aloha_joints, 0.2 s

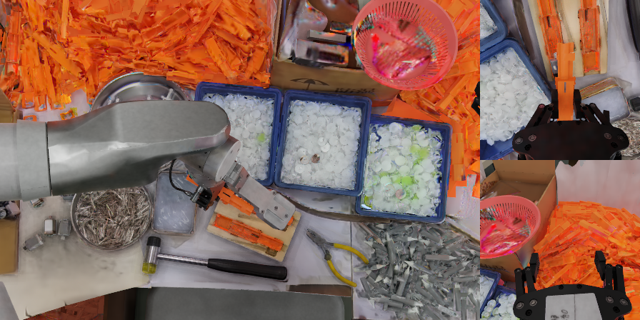R joints -5 14 31 -126 3 50 44, 462 -339 243, 93 22 -28, 24 -97 2, 70. L joints -87 31 105 -109 -13 47 -65, 326 65 66, -1 -6 -100, -89 46 -2, 18. Camera 118 14 1062, 25 2 -97, 7 -100 0
[-1.521, 0.550, 1.829, -1.909, -0.220, 0.827, -1.130, 0.26, -0.084, 0.252, 0.538, -2.199, 0.059, 0.872, 0.761, 1.00]

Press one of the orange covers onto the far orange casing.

[-1.422, 0.406, 1.756, -1.842, -0.280, 1.024, -1.066, 0.15, -0.084, 0.252, 0.538, -2.199, 0.059, 0.872, 0.761, 1.00]
